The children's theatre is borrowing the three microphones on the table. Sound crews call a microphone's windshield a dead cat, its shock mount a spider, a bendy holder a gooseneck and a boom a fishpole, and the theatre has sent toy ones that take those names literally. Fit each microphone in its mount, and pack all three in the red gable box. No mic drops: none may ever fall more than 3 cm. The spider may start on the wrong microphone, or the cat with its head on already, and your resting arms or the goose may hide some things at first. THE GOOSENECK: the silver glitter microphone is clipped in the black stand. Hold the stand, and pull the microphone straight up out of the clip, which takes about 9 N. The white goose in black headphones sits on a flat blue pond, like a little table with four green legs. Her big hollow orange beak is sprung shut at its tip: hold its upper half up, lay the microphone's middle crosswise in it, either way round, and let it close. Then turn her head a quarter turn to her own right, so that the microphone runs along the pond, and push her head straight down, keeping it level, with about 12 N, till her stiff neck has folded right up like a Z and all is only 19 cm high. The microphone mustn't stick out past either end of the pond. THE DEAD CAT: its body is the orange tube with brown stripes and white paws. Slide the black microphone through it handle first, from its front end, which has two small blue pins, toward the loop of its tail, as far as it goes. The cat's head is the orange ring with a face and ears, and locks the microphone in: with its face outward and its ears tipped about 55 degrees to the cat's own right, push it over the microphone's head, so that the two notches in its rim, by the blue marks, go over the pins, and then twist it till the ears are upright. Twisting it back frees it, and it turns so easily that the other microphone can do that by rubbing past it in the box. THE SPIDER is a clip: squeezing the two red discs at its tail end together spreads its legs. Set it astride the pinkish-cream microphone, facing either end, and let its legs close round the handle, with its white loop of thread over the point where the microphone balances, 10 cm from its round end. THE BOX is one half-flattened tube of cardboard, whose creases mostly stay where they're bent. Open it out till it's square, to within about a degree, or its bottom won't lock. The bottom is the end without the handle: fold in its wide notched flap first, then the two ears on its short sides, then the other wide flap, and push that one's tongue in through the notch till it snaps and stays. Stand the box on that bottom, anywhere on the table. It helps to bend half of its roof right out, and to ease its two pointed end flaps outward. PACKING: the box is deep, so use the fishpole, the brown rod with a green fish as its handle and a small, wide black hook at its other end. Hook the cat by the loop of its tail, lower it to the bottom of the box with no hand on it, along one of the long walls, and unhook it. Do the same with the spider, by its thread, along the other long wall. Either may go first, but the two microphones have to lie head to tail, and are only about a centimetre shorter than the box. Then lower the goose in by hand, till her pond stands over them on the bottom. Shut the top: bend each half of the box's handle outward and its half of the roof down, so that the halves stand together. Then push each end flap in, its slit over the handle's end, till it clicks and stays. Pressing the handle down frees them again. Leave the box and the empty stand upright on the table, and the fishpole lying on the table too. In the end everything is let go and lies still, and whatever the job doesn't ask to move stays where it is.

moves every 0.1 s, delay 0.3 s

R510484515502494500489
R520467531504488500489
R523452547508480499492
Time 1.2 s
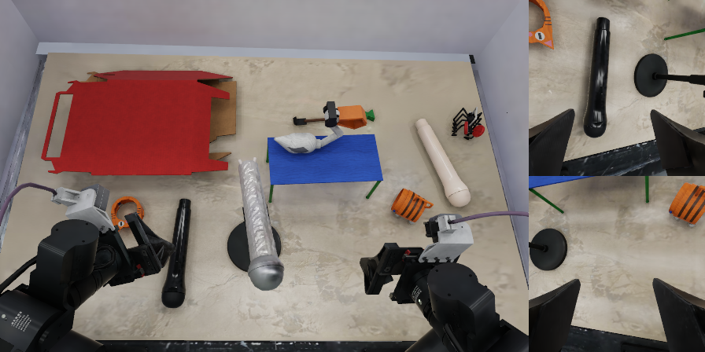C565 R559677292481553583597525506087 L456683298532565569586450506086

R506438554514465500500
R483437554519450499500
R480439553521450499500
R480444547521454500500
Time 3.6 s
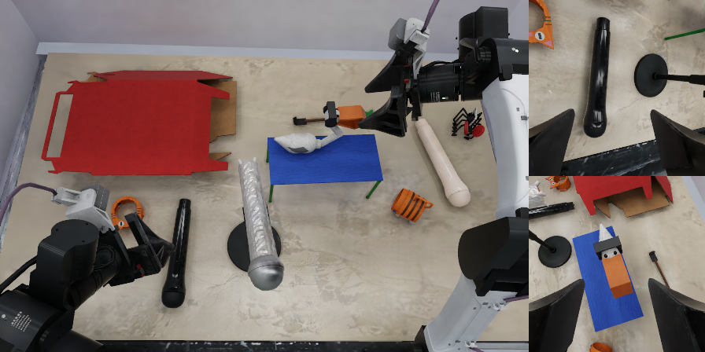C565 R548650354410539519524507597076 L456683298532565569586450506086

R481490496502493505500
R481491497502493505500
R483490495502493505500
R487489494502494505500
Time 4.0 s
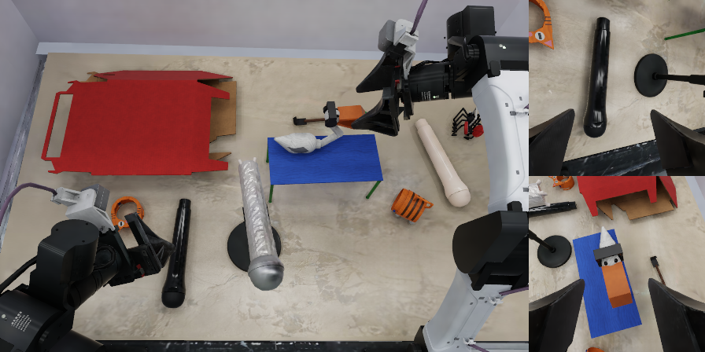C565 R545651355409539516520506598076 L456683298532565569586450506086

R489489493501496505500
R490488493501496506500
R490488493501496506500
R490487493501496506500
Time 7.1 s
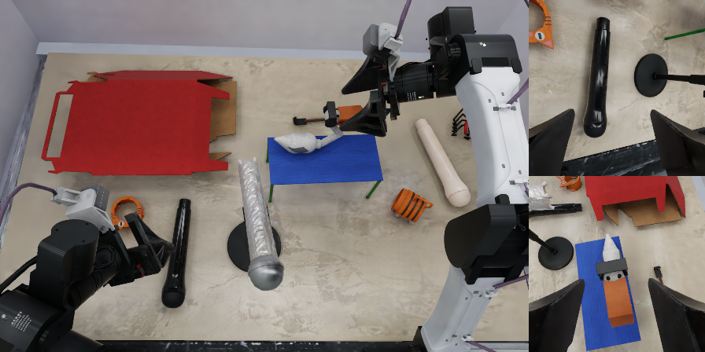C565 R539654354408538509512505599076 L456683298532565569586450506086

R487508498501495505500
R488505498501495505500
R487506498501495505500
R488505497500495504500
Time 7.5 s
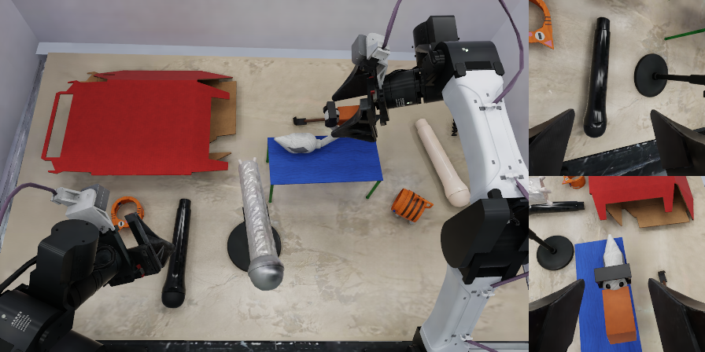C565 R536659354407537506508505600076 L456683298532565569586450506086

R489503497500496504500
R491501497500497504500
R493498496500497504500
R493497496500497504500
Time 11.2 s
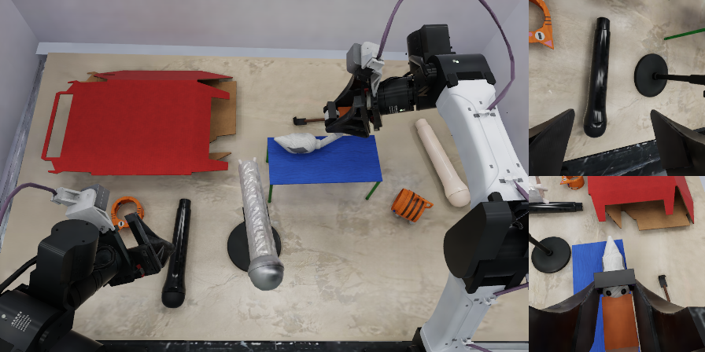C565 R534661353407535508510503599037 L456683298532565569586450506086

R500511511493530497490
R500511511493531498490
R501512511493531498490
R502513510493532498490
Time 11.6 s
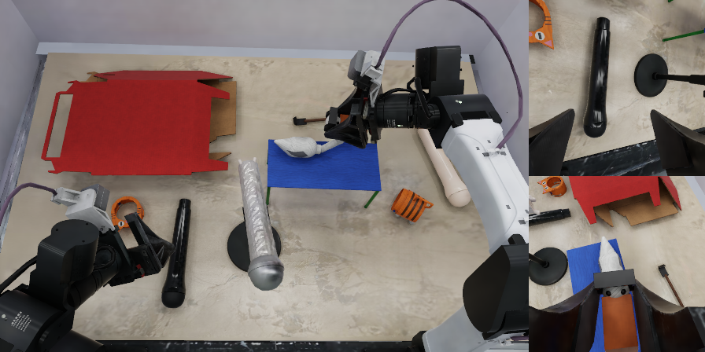C565 R535662351410536527530504595037 L456683298532565569586450506086

R502514510493532498490
R503515509493532498490
R504516509493532498490
R505517509494532497490
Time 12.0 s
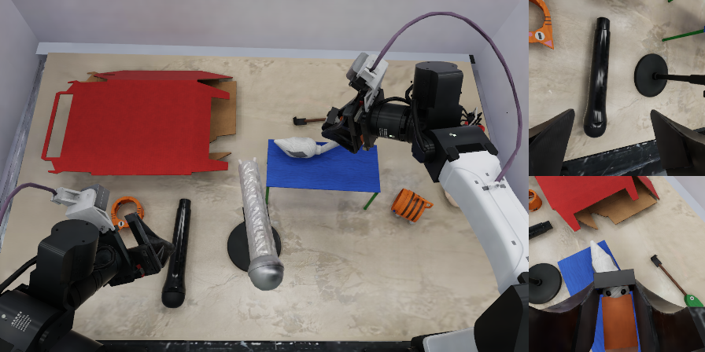C565 R534661351420536547552504585037 L456683298532565569586450506086

R506517508494533497490
R507518507494533497490
R507518507495533497490
R508518507495532497490
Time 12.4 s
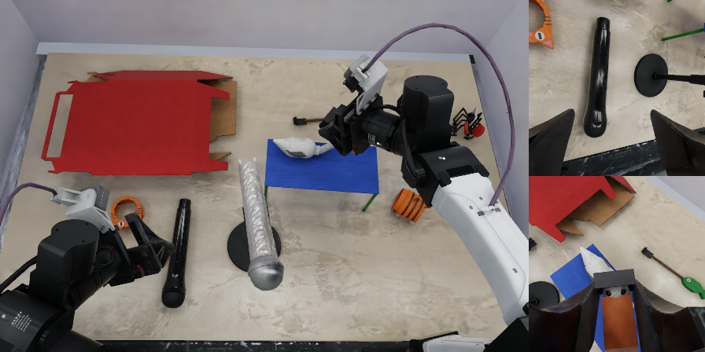C565 R534661352434538565571505570037 L456683298532565569586450506086

R509518506495532497490
R510518506496532496490
R509515507497532496490
R508512508497532496490
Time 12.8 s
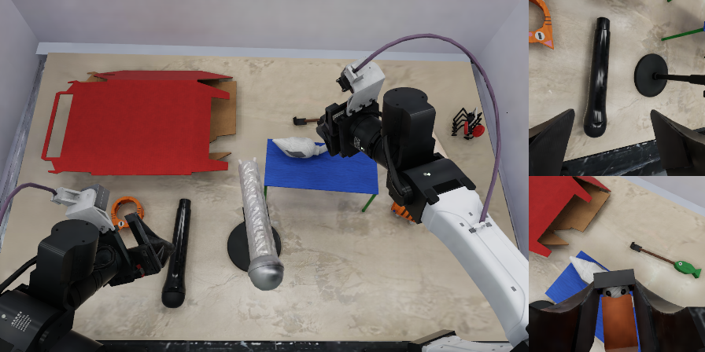C565 R534661352452539579586504551037 L456683298532565569586450506086

R509511508498532497490
R509509508498533497490
R507500514502527499490
R505490520506522501490
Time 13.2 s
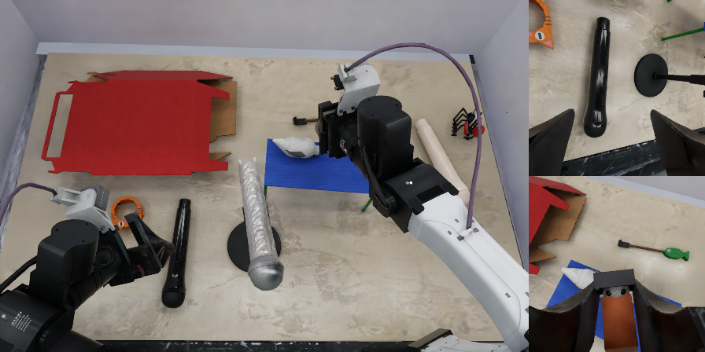C565 R534661353473539588596502529037 L456683298532565569586450506086

R506484526507513502490
R507479530508507501490
R506475532510505502490
R506471534511504502490
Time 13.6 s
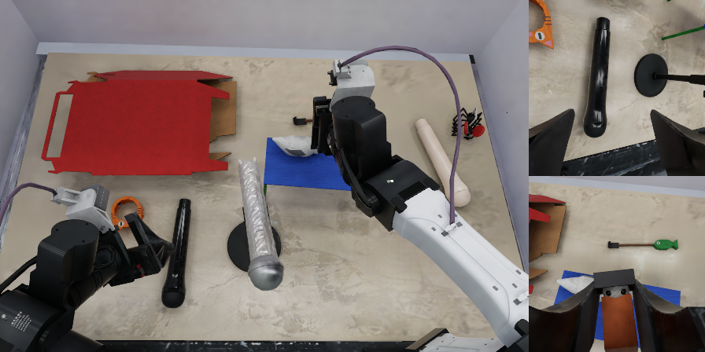C565 R534661354490540591599501510037 L456683298532565569586450506086

R506471535511504502490
R505472537511504501490
R505476535510504500490
R505480532510504499490
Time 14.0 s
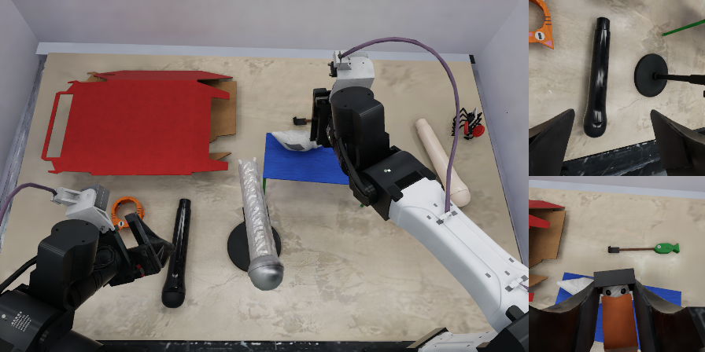C565 R534661358490540591599503510037 L456683298532565569586450506086

R506481527509504499490
R506484522508505499490
R506486518507505498490
R506489516507505498490
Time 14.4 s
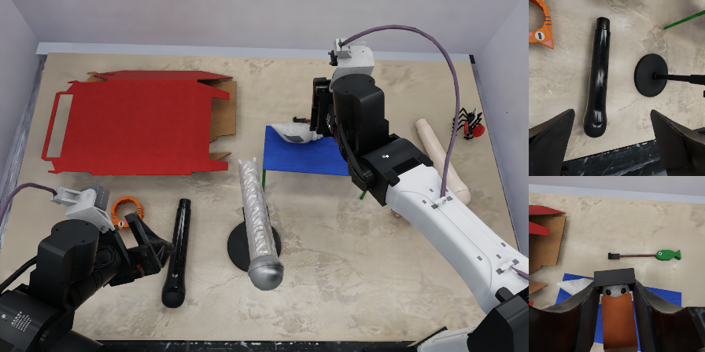C565 R534661363489540591599504511037 L456683298532565569586450506086

R506492514506506498490
R506495513505506498490
R506494513505506498490
R506494513505506498490
R506494513505506498490
R506494513505506498490
R507494513505506498490
R507494513505506498490
R507494513505506498490
R506494513505506498490
R506494513505506498490
R506494513505505498490
R506494512505505498490
R506494512505505498490
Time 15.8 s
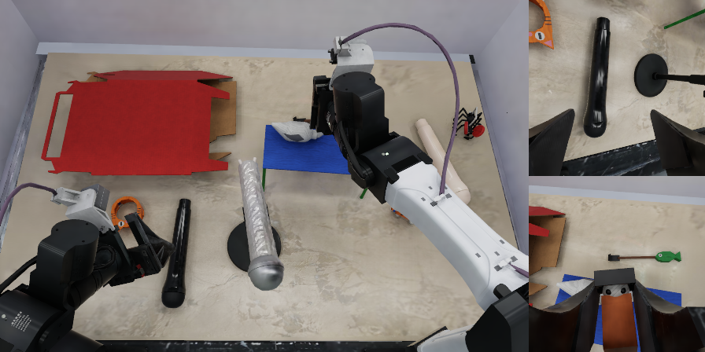C565 R534661364489540591599504511037 L456683298532565569586450506086

R506494512505505498490
R505494512505505498490
R505495511505505498490
R506494511505505498490
R506494511505505498490
R506494512505505498490
R506495511505505498490
R506494511505505498490
R505495511505505498490
R505494511505505498490
R506494511505505498490
R506494512505505498490
R506494511505505498490
R504487510503503499490
R501479508501502500490
R500474507500500501490
R501470505499500502490
R503471506
R504472508504502502490
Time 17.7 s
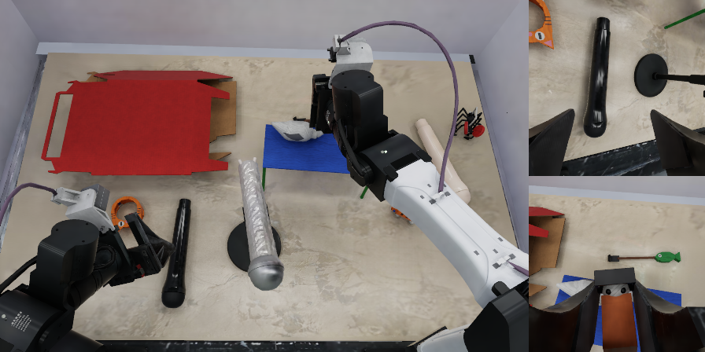C565 R534661364489541590599503511037 L456683298532565569586450506086

R506490507502503500490
R507507504499503498490
R507509504499504498490
R508514503498504497490
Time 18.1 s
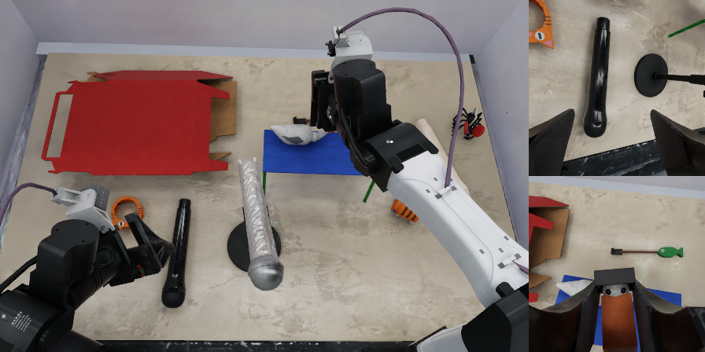C565 R533660362486547587599504514037 L456683298532565569586450506086

R508521500496503496490
R508529498493503495490
R509538495490503494490
R506533496492507493490
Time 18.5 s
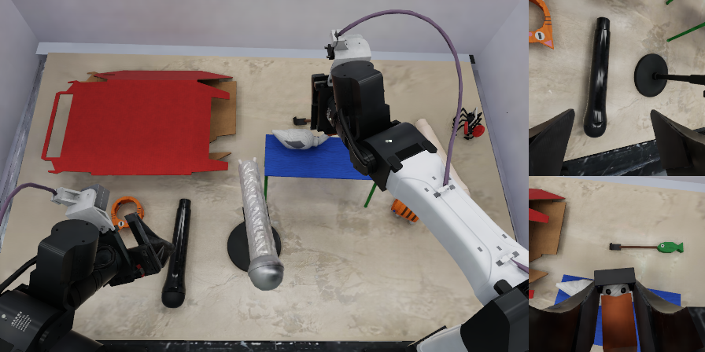C565 R534662362486549586599503514037 L456683298532565569586450506086

R504528497493512492490
R504527497494516492490
R505527497493519492490
R506527495493520493490
R506526494493520493490
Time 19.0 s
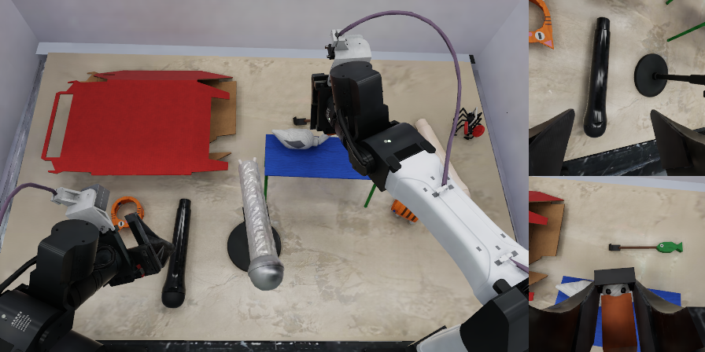C565 R534662362490549587599503510037 L456683298532565569586450506086

R505526494493520494490
R505525494493520494490
R504525494493516494490
R504525493493511495490
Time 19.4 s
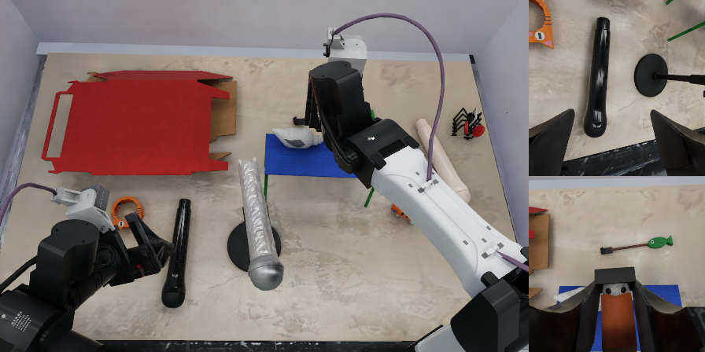C565 R535662363505548587600500494037 L456683298532565569586450506086

R503514496497506497490
R503503501501503499490
R504500503502502500490
R504499504503502500490
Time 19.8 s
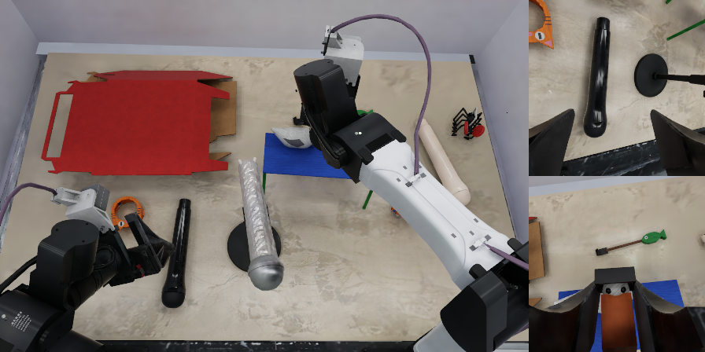C565 R534662363514549586599500484037 L456683298532565569586450506086

R504499504503502500490
R503499503503502500490
R502499503503502500490
R502499503503502500490
R503499503503502500490
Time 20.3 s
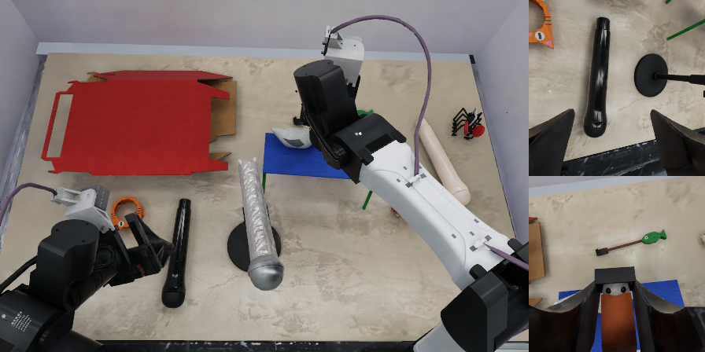C565 R534662363514548586599500484037 L456683298532565569586450506086

R503499503503502500490
R503499503503502500490
R503499503502502500490
R503499503502502500490
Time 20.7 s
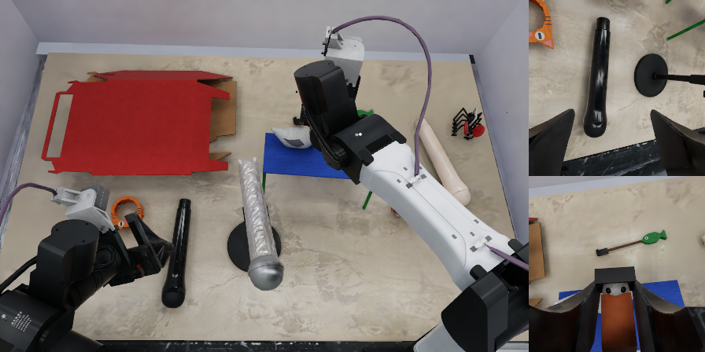C565 R534662363514548587599500484037 L456683298532565569586450506086

R503499503502502500490
R503499503502502500490
R503499503502502500490
R503499503502502500490
R503499503502502500490
R503499503502502500490
R502499503502502500490
R502499503502502500490
R501499502
R502499502
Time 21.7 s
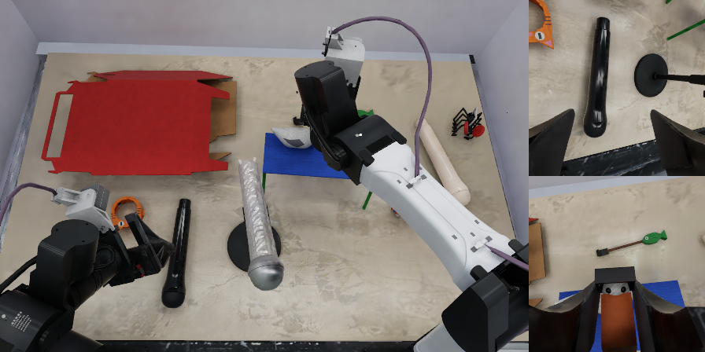C565 R534662363514548587599500484037 L456683298532565569586450506086

R502499502
R501499502
R501499502
R502499502
R502499502
R502499502
R501489502505501500490
R500479503509501500490
R499474502511501501490
R499470502514501501490
R500469502516501501490
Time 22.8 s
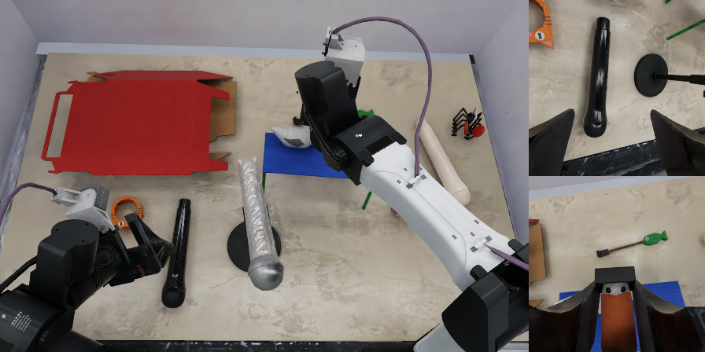C565 R534662363514547587599501484037 L456683298532565569586450506086

R500469501518501501490
R500469501518502500490
R500469502519502500490
R500469503519502500490
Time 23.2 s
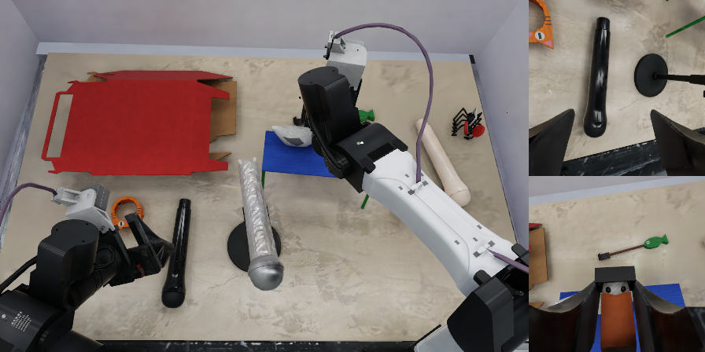C565 R535662363513543590599502485037 L456683298532565569586450506086

R500469502519502501490
R500469502516502501490
R501470503513503501490
R501470503510503501490
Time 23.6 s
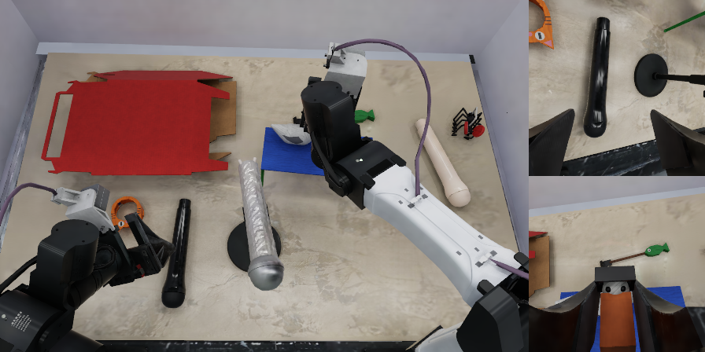C565 R534661363512533594599504486036 L456683298532565569586450506086

R501470502509503501490
R500476501508502500490
R499481501507502500490
R499487501506501499490
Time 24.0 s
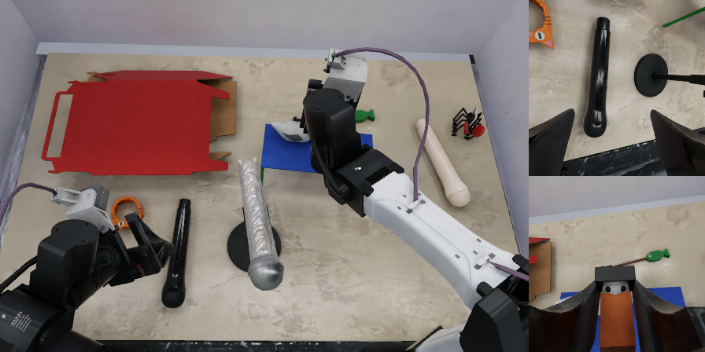C565 R534661363512529595599504486036 L456683298532565569586450506086

R498490501505501499490
R498490501504501499490
R498494500503501498490
R498497500
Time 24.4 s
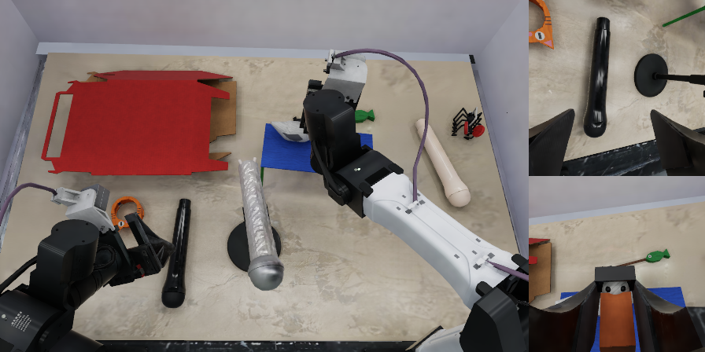C565 R534661363512528595599505486036 L456683298532565569586450506086

R498500500501500498490
R498501500
R500501499
R502502500499501498490
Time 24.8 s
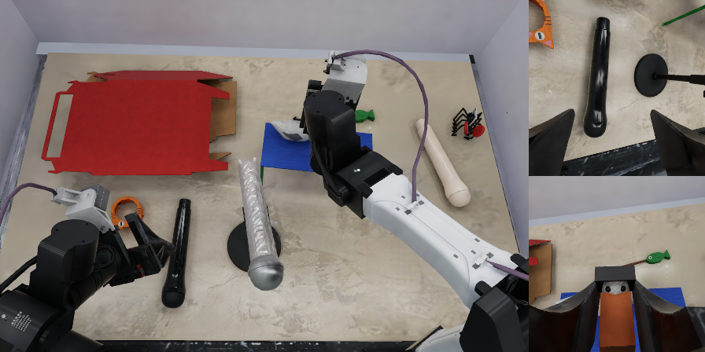C565 R534661364512527596599505486036 L456683298532565569586450506086

R502502500
R502502499
R502502499
R501502499
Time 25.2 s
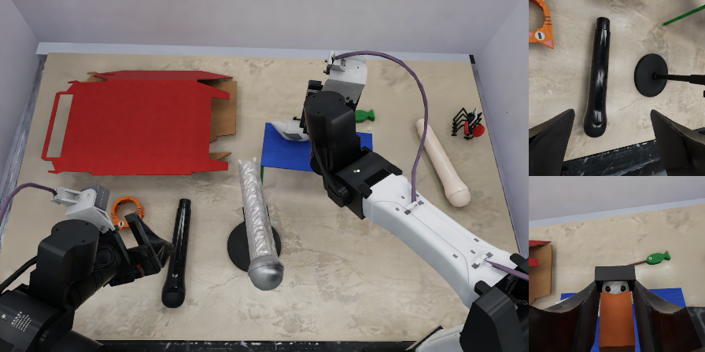C565 R534661364512526596599505486036 L456683298532565569586450506086

R502502499
R501502499
R501502499
R501502499
R502502499
R502502499
R502502499
R502502499
R502502499
R502502499
R502502499
R502502499
R502502499
R502502499
R502502499
R502502500
R502501500
R502501500
R502502499
R502502499
R502502499
R501503494 L507502502505507499460
R501505489498502498490 L514504504510514499460
R501506486498502498490 L519507506515520499470
R501507484498501499490 L523506507518524498500
R501507483 L525502510521525498500
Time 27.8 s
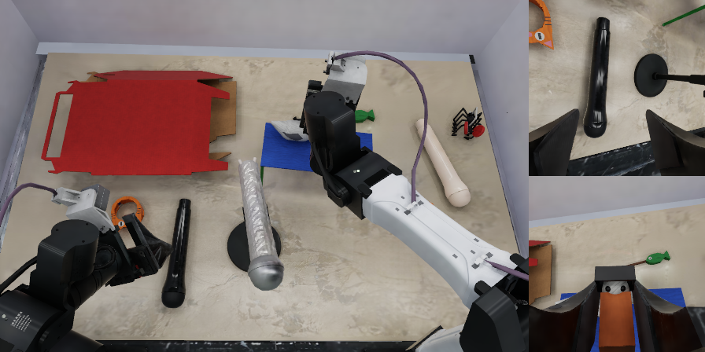C565 R534661363512526596599505486036 L456683298533564569587450505062

R500507483 L527499512523527497500
R501506487 L526499513523526497500
R501506490 L526500512522526497500
R501506492498500499535 L526500512522526497500
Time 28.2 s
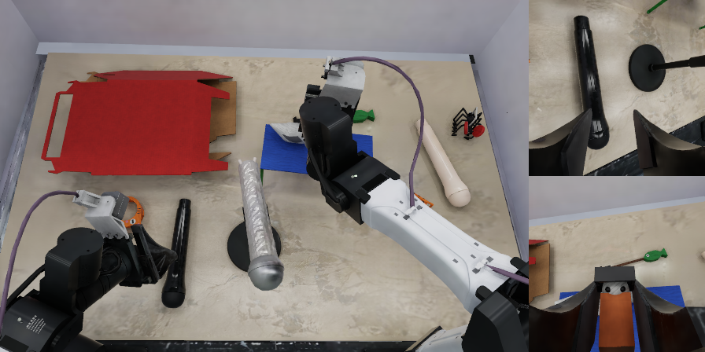C565 R534661361514526596599504484036 L462688298548556568585450482046

R501506492497500499535 L526498511523527497500
R501505492498500500531 L526496510524527497500
R498499496 L525494509525527496500
R494481493504498504500 L525492509525526496500
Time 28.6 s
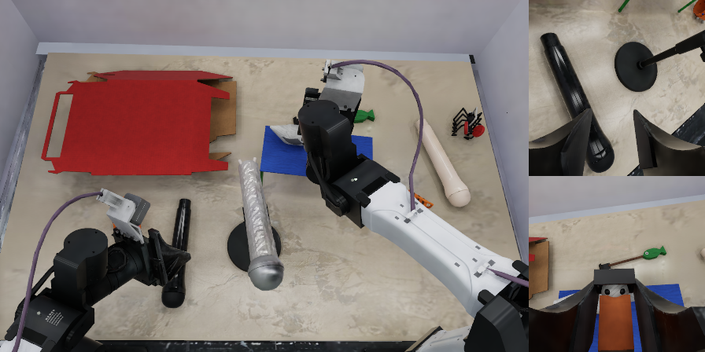C565 R534662359515527595599502484054 L468691301564545563577453456046

R492465489505498506500 L523492508524525495500
R491461489506498506500 L519490507521520496500
R491451486507499508500 L519490506522521495500
R492445484508499508500 L519491505523522495500
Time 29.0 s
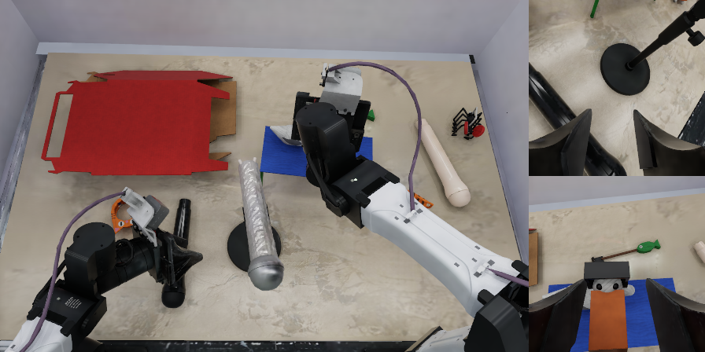C565 R536665358517531594599497483070 L475694302578535552563460433046

R487449478500495512500 L521493506525524495500
R481453474493491515500 L522494506525525495500
R482466477486490518500 L522493505526526495500
R483482478480490519500 L523488506528527494500
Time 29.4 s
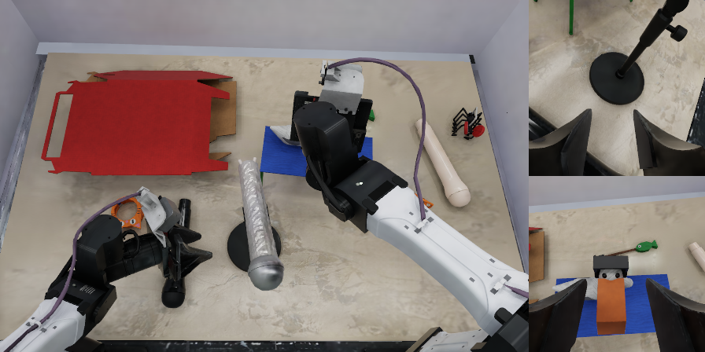C565 R534657354516530594599497485070 L480695304587526541548469418046

R483497475476489519500 L525486508528527493500
R481504474474488519500 L527484510527526493500
R479507473473488519500 L521484507522520494500
R477506472473487519500 L513485503516514495500
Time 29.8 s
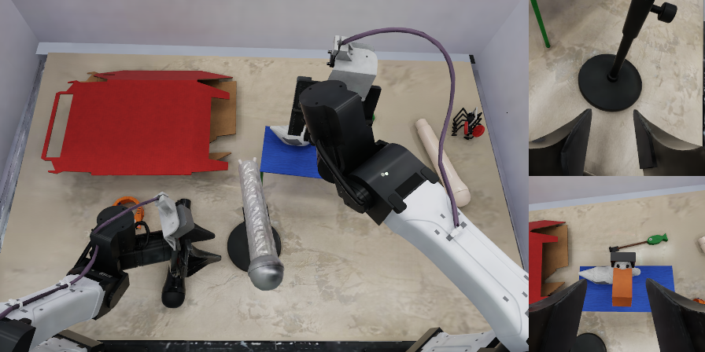C565 R530645348505541591599507491070 L486699304595520524528480406046

R475503471473487520500 L507486500511508496500
R475501471474487521500 L504489500508506497500
R475500471474487521500 L504492501506504498500
R474500470474487521500 L503493501504504499500
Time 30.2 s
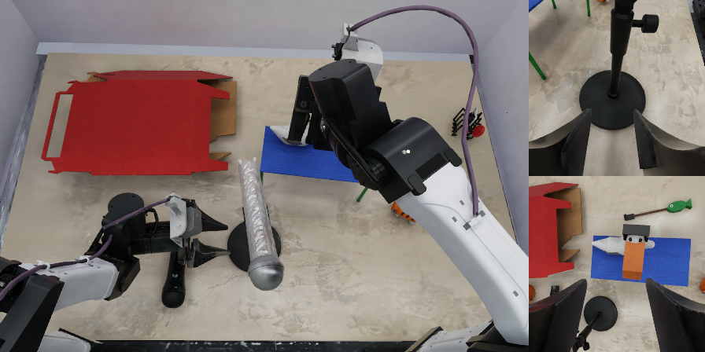C565 R527646341491561578598518497070 L491698307598514511512494401046

R474499470474488522500 L503494501504503499500
R473498470474488522500 L503494501503503499500
R474498471475488522500 L503494501502503499500
R473496471475487522500 L502494501502503499500
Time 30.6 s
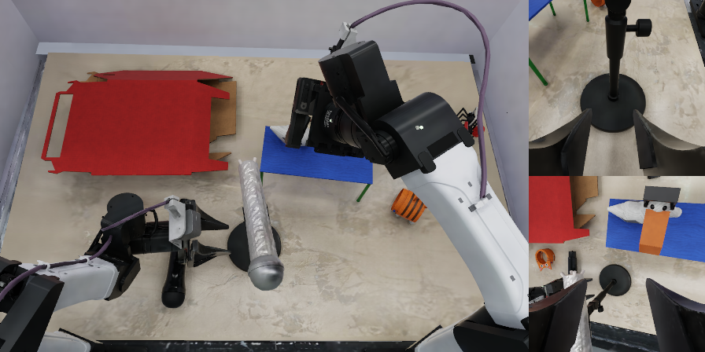C565 R522647334475576560595531500070 L491697307599513510511497401046

R473497471476486522500 L502494501502502499500
R474495472476486522500 L502495501502503499500
R475496473477486522500 L503495500502503499500
R477495475479488521500 L502495501502503499500
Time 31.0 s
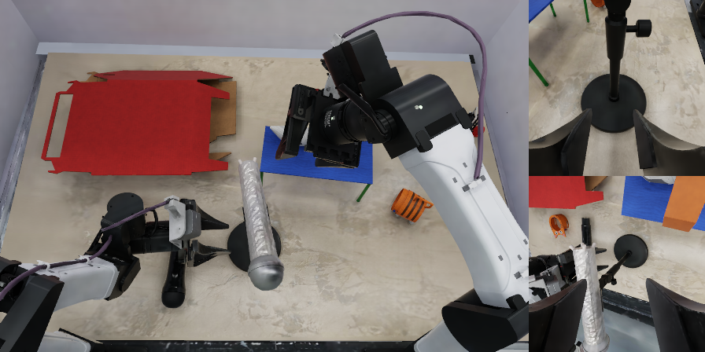C565 R518649327460584537590544499070 L491697307599513510511498401046

R479494479483489519500 L503495500502503499500
R481494482487491517500 L502495501502502499500
R484496485489492515500 L503495500502503499500
R486499488491493513500 L502495501502502499500
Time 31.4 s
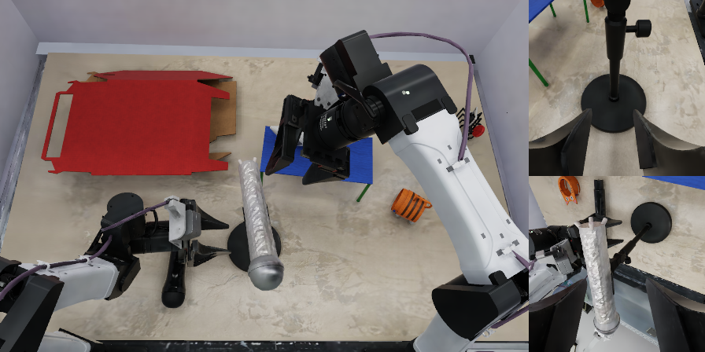C565 R513652320446583514584555496070 L491697307599513510510498401046

R487500490492494512500 L502495501502502499500
R487500492492494511500 L502495501502502499500
R487500493492495511500 L502495501502502499500
R487498494494495511500 L502495501502502499500
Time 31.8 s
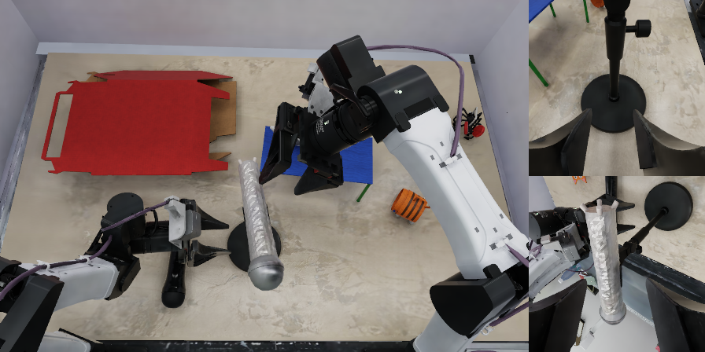C565 R511652316440580503580560495070 L491697307599513510510498401046

R489497495495496510500 L502495501502502499500
R490495496497496510500 L502495501
R491494498498497509500 L502497500
R492494499498497509500
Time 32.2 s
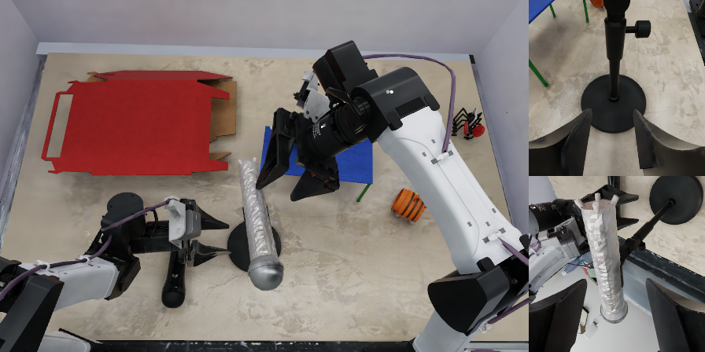C565 R509654314438578497578562493070 L491696307599512510510498401046

R492494499499498508500
R492494499499498508500
R492494500499498508500
R492494500499498508500
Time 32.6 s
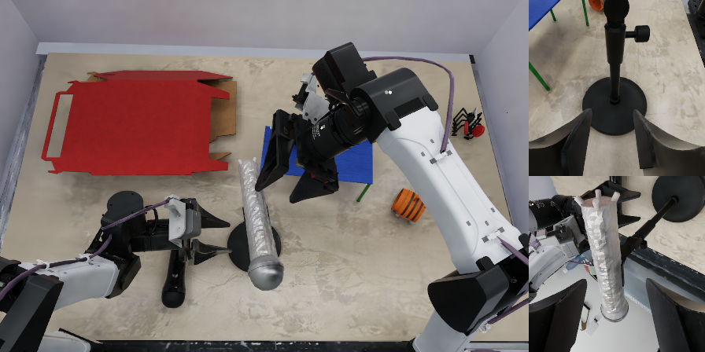C565 R509654314437577496577563492070 L491695307599512509509499400046

R492493500499498508500
R492493500499498508500
R492493500499498508500
R492493500499498508500
R492493500499498508500
R493494500500498507500
R494496501500498506500
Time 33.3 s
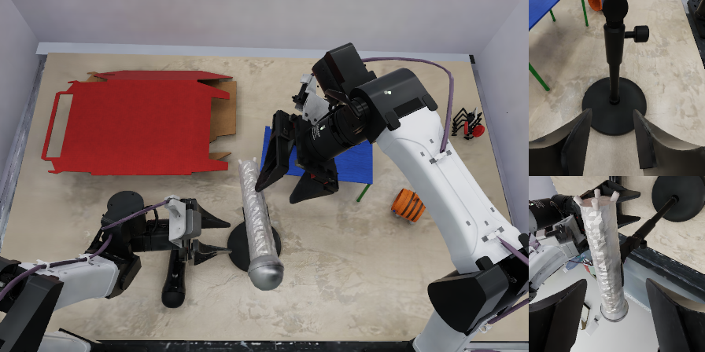C565 R509654313437577495577563492070 L492695307599512509509499400046

R496498501500499504500
R498498500500499503500
hold
hold
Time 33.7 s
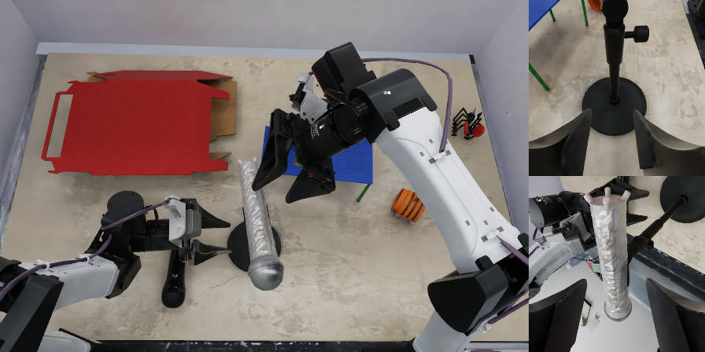C565 R507653313433574494574567493070 L492695307599512509509499400046

hold
R490508499503501502500 L511508502
R483516498506502501500 L521515503
R483514497506503501500 L520517504
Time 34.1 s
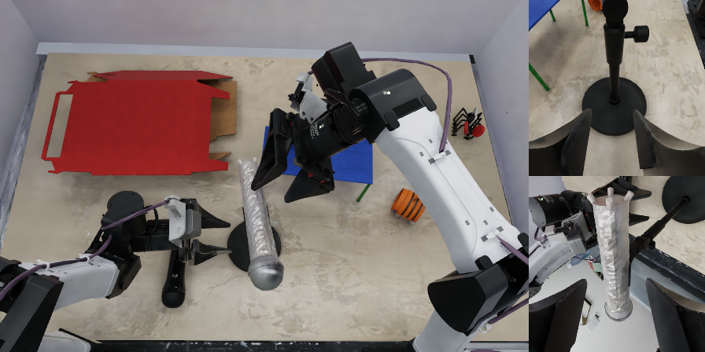C565 R507652313432573494574567493070 L492695307599512509509499400046

R482503498509503502500 L519517508499496500500
R484494500510503503500 L517510512501494499500
R489492501509504502500 L514506513501494498500
R489496500506503501500 L514507511500494499500
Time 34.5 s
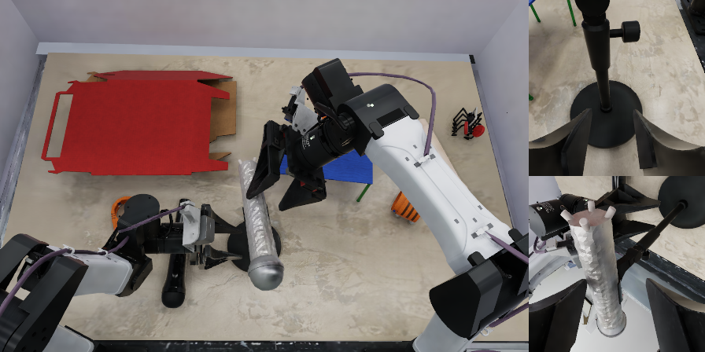C565 R504661313433574493574567492070 L497700305599512503503499400046

R489498499505503500500 L511506510499494499500
R491498498504503500500 L508504510499494499500
R492498497504503499500 L507505509498494500500
R493497497504503499500 L507506507498495500500
